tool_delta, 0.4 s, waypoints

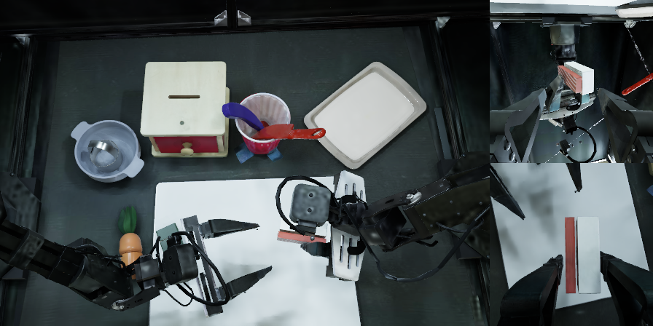R 96 727 160, -56 82 8, 15 0 99, 32. L 19 737 136, 96 2 28, -28 -1 96, 61. Camera 866, 0 94 35, 100 0 0

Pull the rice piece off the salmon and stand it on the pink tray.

R500500500500500500489 L499500500499500547500
